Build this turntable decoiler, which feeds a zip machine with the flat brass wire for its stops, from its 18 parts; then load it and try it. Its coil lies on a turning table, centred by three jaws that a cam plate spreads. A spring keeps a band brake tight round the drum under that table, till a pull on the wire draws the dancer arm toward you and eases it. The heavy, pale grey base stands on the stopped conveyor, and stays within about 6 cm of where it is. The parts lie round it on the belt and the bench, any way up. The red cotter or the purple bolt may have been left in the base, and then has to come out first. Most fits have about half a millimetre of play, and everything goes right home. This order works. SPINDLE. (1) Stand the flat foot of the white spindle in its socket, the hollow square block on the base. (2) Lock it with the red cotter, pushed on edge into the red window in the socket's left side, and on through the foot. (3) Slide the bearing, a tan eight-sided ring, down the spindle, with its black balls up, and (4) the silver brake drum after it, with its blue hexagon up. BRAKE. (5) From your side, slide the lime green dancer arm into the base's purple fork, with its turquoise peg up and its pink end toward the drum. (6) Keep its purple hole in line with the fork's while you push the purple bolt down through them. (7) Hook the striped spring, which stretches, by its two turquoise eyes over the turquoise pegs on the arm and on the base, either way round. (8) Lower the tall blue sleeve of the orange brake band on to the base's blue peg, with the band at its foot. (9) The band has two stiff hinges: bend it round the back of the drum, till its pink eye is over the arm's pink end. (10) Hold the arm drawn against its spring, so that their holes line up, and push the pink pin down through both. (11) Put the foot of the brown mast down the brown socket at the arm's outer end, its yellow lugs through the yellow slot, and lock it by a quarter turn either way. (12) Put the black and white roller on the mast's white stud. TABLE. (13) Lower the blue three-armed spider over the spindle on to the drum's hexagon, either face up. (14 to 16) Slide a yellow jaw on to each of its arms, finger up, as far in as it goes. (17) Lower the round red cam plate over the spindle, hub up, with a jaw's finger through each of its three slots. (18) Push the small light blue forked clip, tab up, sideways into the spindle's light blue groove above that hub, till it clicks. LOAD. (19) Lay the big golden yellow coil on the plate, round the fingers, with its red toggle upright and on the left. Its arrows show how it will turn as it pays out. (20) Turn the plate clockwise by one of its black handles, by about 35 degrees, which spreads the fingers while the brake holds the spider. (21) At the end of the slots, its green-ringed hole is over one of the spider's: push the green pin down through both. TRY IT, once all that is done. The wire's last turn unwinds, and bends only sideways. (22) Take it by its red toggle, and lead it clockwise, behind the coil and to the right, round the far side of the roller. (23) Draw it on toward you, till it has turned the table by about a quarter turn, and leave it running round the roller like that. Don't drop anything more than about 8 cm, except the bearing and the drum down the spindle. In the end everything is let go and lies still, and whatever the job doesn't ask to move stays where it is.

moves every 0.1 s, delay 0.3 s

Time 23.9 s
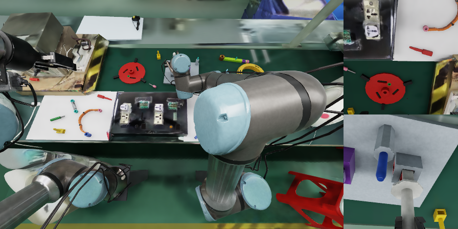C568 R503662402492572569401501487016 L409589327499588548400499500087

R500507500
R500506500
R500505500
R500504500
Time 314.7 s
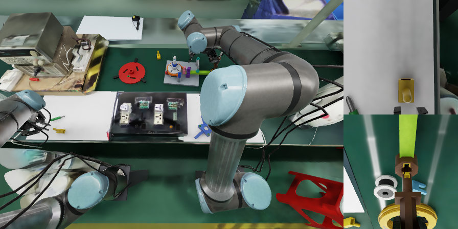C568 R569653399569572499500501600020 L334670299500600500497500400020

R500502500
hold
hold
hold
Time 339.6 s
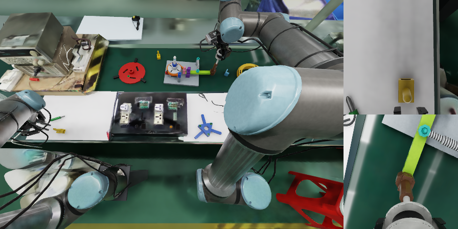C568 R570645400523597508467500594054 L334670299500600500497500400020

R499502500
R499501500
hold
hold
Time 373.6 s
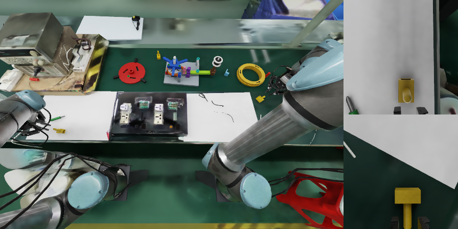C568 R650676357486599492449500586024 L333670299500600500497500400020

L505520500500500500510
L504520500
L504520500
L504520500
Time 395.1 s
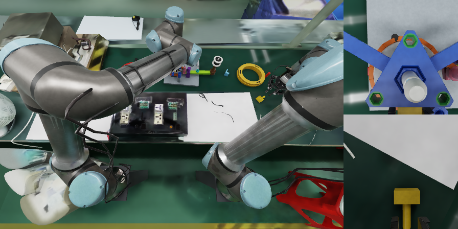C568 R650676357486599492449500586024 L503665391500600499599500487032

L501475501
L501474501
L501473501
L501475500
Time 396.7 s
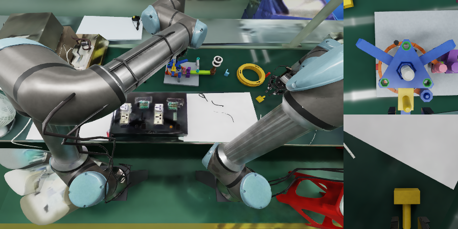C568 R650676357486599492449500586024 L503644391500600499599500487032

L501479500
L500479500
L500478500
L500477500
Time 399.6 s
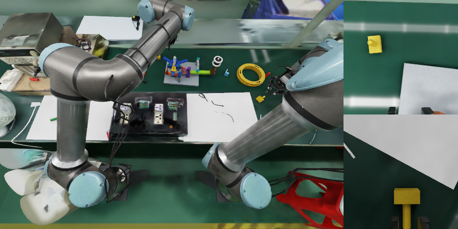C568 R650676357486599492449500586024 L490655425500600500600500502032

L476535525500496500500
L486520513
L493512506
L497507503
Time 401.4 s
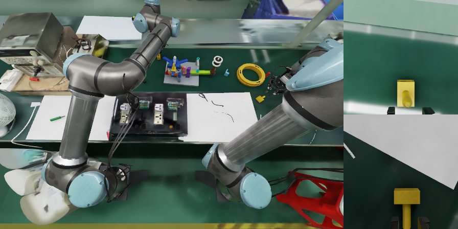C568 R650676357486599492449500586024 L476677443500600500599500512035

L499516505
L499515505
L499514504
L499512504
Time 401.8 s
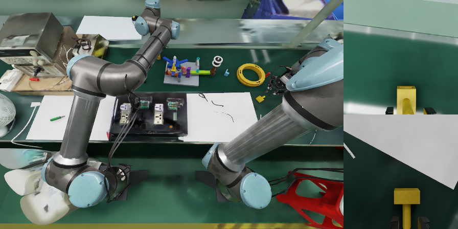C568 R650676357486599492449500586024 L476682444500600500599500512036

L499511503
L499510503
L499509503
L499508502
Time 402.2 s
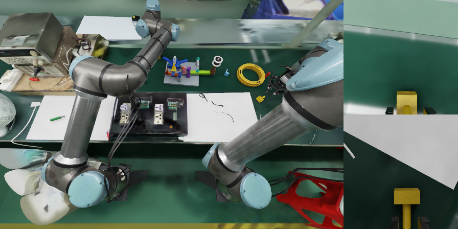C568 R650676357486599492449500586024 L476685445500600500599500512036

L499507501
L499507501
L499506500
L499507500
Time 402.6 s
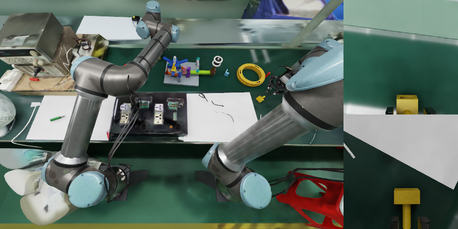C568 R650676357486599492449500586024 L476687446500600500599500512036

L499507500
L499506500
L499506500
L499506500
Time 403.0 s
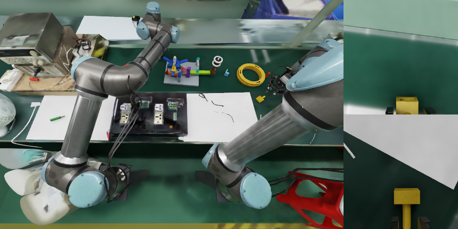C568 R650676357486599492449500586024 L476688446500600500599500512036

L499506499
L499506499
L499506499
L499506500
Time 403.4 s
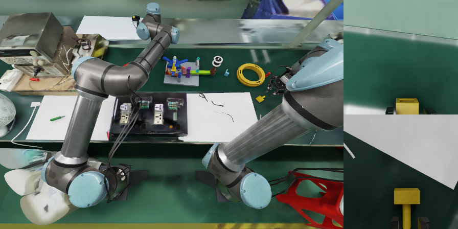C568 R650676357486599492449500586024 L476689446500600500599500512036

L499506500
L499505500
L499504500500500500463
L499503499500500500463
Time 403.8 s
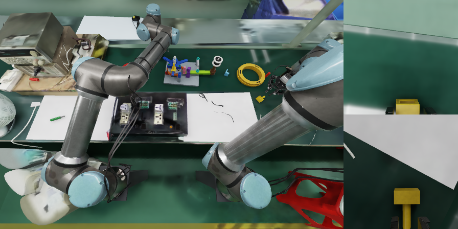C568 R650676357486599492449500586024 L476690446500600500599500512036

L499503499500500500463
L499502499
L499500500500500500471
L499500500500500500474
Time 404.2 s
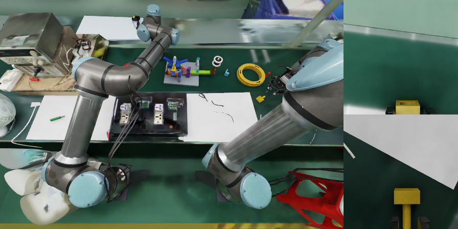C568 R650676357486599492449500586024 L476691446500600500599500512033

L499500500500500500474
L499500500500500500474
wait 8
L499494499
L499488499
L499483499
L500477500
L501472501
L501475502
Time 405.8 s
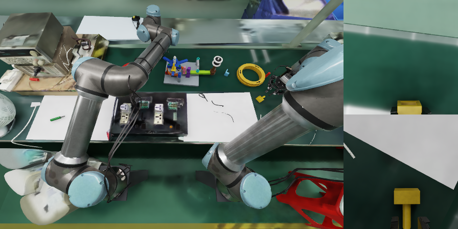C568 R650676357486599492449500586024 L475691446500600500599500511026

L501481501
L501486501
L501490501
L501492501
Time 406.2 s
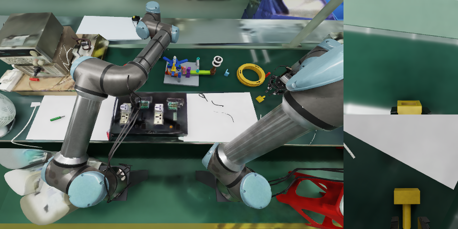C568 R650676357486599492449500586024 L475687445500600500599500512026

L501493501
L501494501
L501496501
L500498500
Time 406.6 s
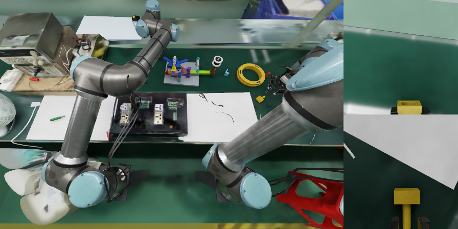C568 R650676357486599492449500586024 L475685446500600500599500512026

hold
hold
hold
L500502500
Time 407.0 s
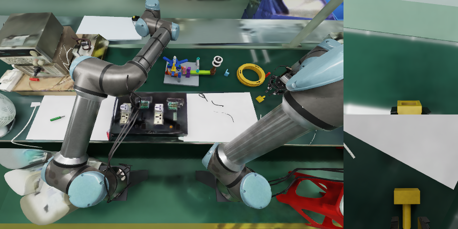C568 R650676357486599492449500586024 L475684446500600500599500512026

L500502500
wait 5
L500502500
hold
hold
hold
L500499499500502500490
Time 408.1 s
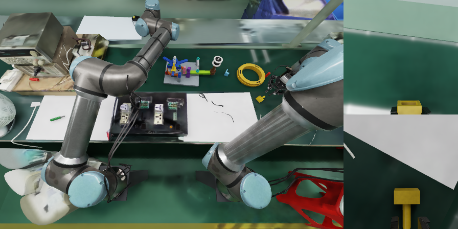C568 R650676357486599492449500586024 L475684446500600500599500512026

L501498498500506500490
L501496497500510500490
L502494495500514500490
L502490494500519500490
L503488493500523500490
L503488492500527500490
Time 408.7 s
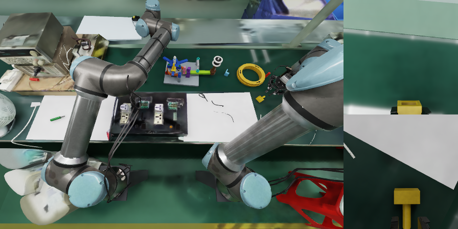C568 R650676357486599492449500586024 L475685445500600500600500507026

L504487491500530500490
L504486490500533500490
L504484489500536500490
L504484488500539500490
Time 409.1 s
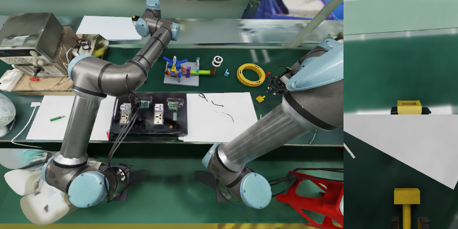C568 R650676357486599492449500586024 L476683444500600499599500489026

L504483487500542500490
L504483486500544499490
L504482485500545499490
L504482484500547499490
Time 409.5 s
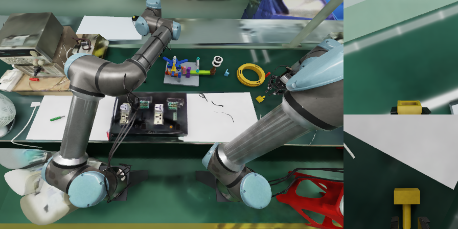C568 R650676357486599492449500586024 L477680441499600499592500461026

L504482483500547499490
L504482482500548499490
L504482482500548499490
L504483482500548499490
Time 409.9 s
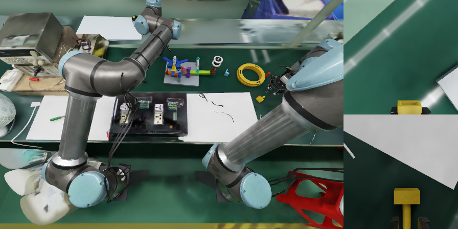C568 R650676357486599492449500586024 L478677438499600499571499429026

L503483482500548499490
L503484482500547499490
L502484482500546500490
L502485482500545500490
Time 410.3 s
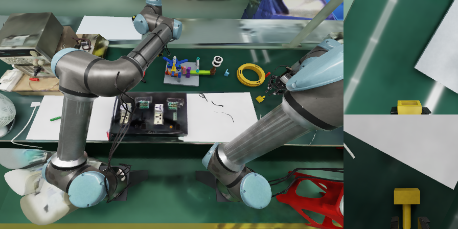C568 R650676357486599492449500586024 L479673433500600498537499407026

L502485482500543500490
L502486483500541499490
L501487484500539499490
L501488485500536499490
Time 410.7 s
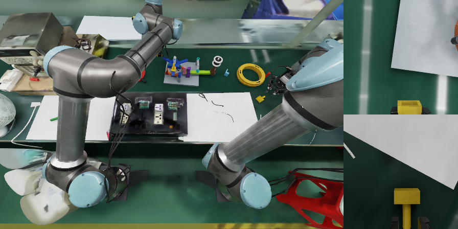C568 R650676357486599492449500586024 L479670429499600498499498400026

L501489486500533499490
L501490487500529499490
L501491489500525499490
L501492491500521499490
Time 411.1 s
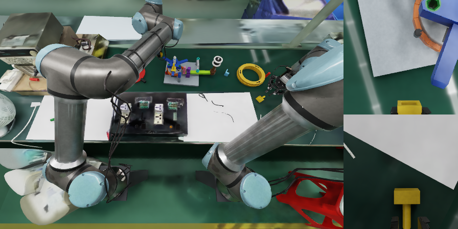C568 R650676357486599492449500586024 L480667425499600498466498406026

L500493493500517500490
L500494495500512500490
L500495496500507500490
L500496497500504500490
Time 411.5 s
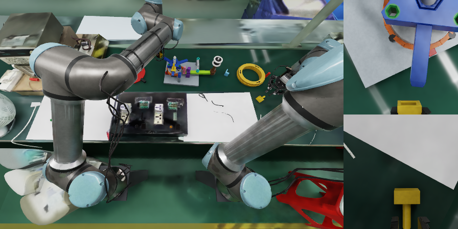C568 R650676357486599492449500586024 L480666422499600498446498416026

L500496498
L500497499
L500497499
L500497500
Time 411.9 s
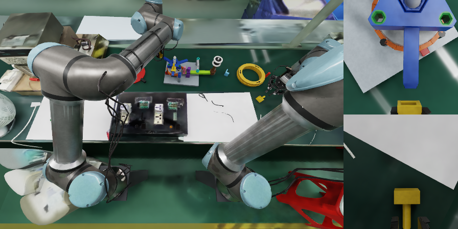C568 R650676357486599492449500586024 L480665421499600498440498420026

hold
hold
hold
hold
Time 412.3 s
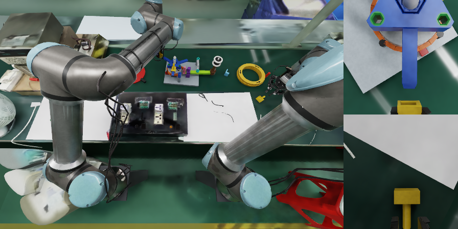C568 R650676357486599492449500586024 L480665421499600498439498420026

hold
L501500500
L502501499
L503501498
L503501497
L503502497
L503502497
L503502497
L503502497
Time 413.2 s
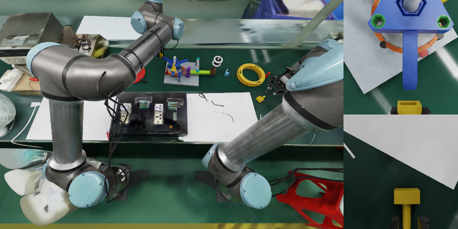C568 R650676357486599492449500586024 L480664421499600498440498420026

L503501497501501500490
L503501497
L503501497
L502501497
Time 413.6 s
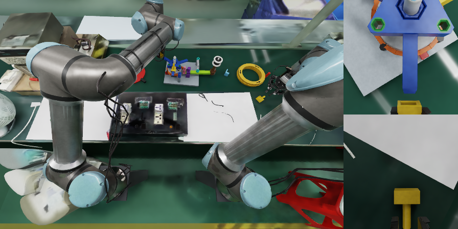C568 R650676357486599492449500586024 L481664420499600498440498420026

L502501497
L502501498
L501501498
L501502499
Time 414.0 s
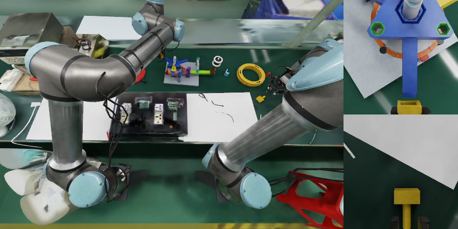C568 R650676357486599492449500586024 L482664420499600499439499421026

L500502499
hold
L500501499
L501501498
L502500498
L503500498
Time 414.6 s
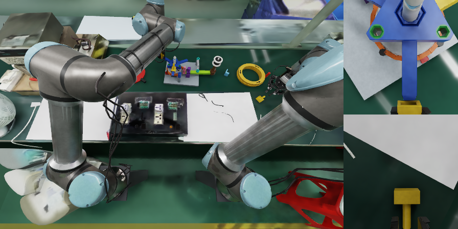C568 R650676357486599492449500586024 L482665419499600499439499421026

L503500498
L503500498
L503500498
L503499498
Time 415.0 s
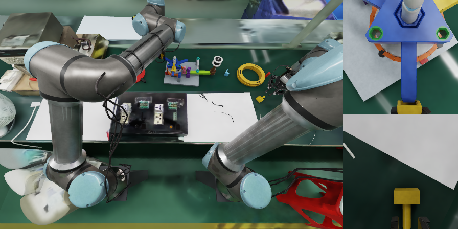C568 R650676357486599492449500586024 L483665419499600499439499421026

L503499498
L503499498
L503500497
L503500497
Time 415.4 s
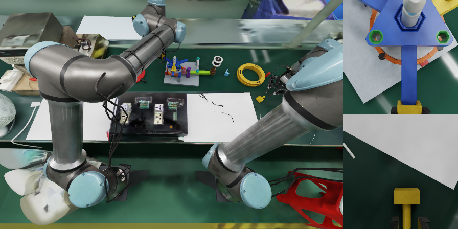C568 R650676357486599492449500586024 L484665418499600499439499421026

L502500498
hold
hold
hold
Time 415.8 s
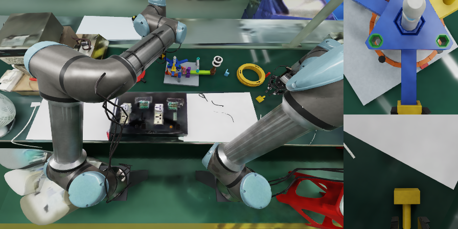C568 R650676357486599492449500586024 L484665418499600499439499421026

hold
L503500498
L506500496
L510500493
L512500491
L513500490
L513500490
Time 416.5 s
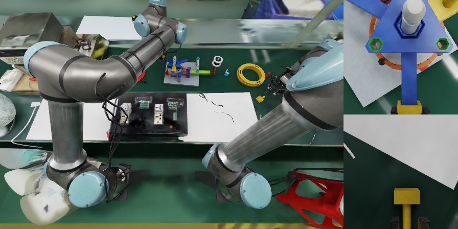C568 R650676357486599492449500586024 L485665417499600499439499421026

L510500492
L510500492
L509500493
L509500493
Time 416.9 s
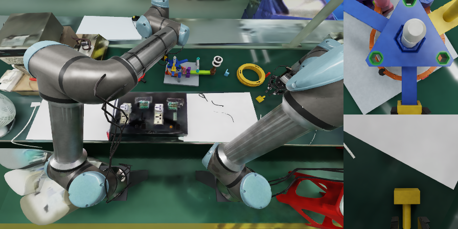C568 R650676357486599492449500586024 L488665415499600499439499421026

L509500493
L508500493
L508500494
L507500495
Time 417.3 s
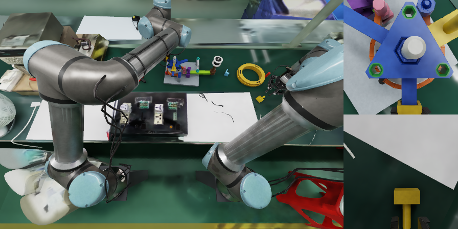C568 R650676357486599492449500586024 L490665413499600499439499421026

L506500496
L505500496
L504500496
L504500496
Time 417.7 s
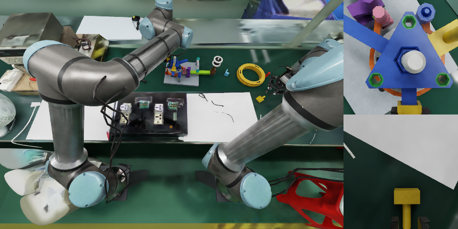C568 R650676357486599492449500586024 L492665412499600499439499421026

L504500497
L504500497
L504500497
L504500497
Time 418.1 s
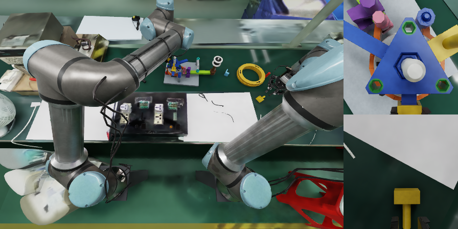C568 R650676357486599492449500586024 L493665411499600499439499421026

L503500498
L503500498
L503500498
L503500498
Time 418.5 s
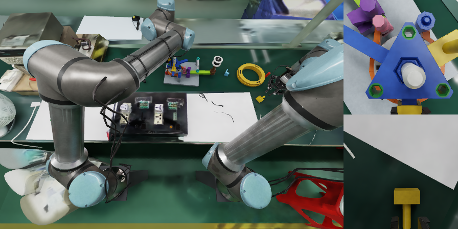C568 R650676357486599492449500586024 L494665410499600499439499421026

L503500497
L503501497
L504501497
L503500498
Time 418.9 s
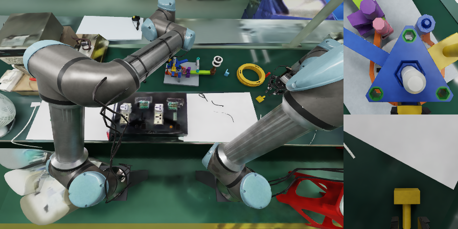C568 R650676357486599492449500586024 L495665409499600499439499421026

L502500499
hold
hold
hold
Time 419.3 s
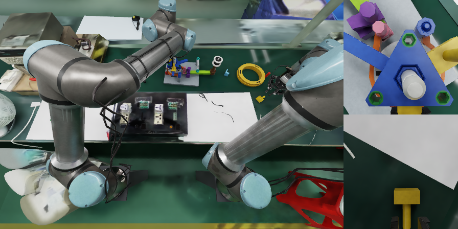C568 R650676357486599492449500586024 L496665409499600499439499421026

L501500499499500500514
L501500499499500500506
L500500499499500500506
L500500500500500500506
L500501500500500500506
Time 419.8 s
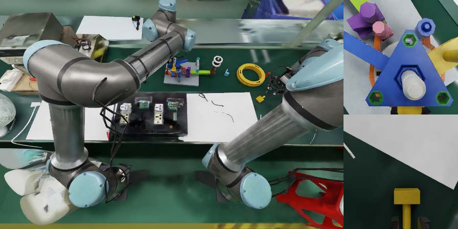C568 R650676357486599492449500586024 L496665409499600499439499421026

L499502501500500500495
L499502501
L499502501
hold
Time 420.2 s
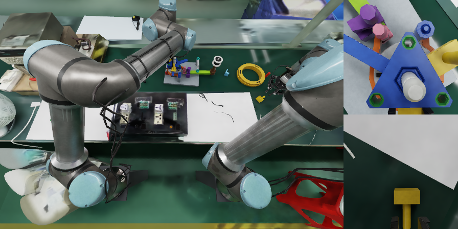C568 R650676357486599492449500586024 L496664408499600498439498421032

hold
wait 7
R496503498500500500526
R492507496500500500526
R489509494500500500526
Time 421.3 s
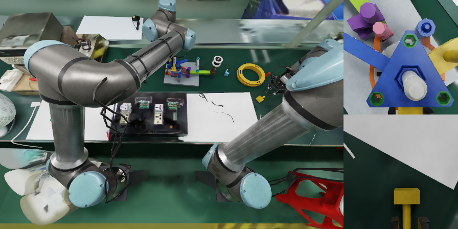C568 R650676357486599492449500586024 L496665409499600498439498421032

R488510493500500500526
R488510494500500500515
R489510494
R490510495
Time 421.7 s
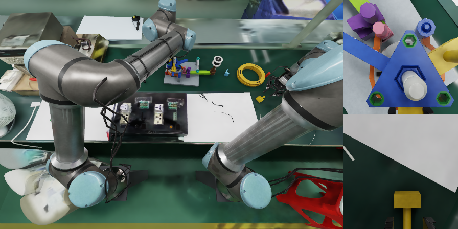C568 R649678356486599491449500586042 L496665409499600498439498421032

R491510496
R493509496
R493509497
R494508497
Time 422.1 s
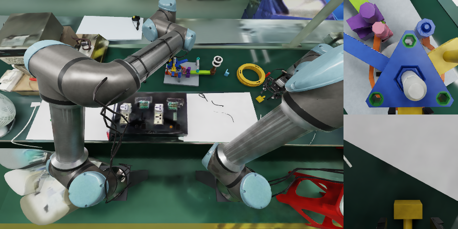C568 R646680354486599491449500586050 L496665409499600498439498421032

R494507498
R495506498
R496505498
R497505499
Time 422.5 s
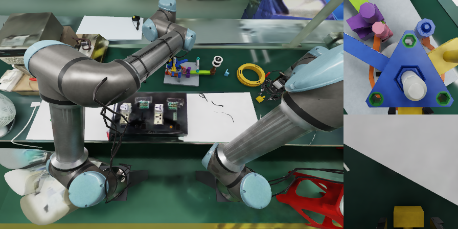C568 R644683353486599491449500586050 L496665409499600498439498421032

R497505499
R498505499
R498505499
R498506500
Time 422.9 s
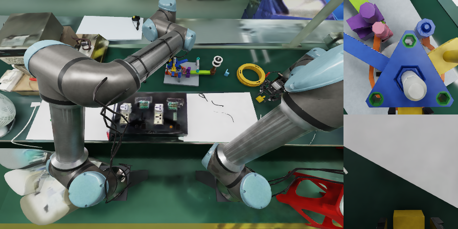C568 R644684353486599491449500586050 L496665409499600498439498421032

R498506500
R498506500
R498505500
R499505499
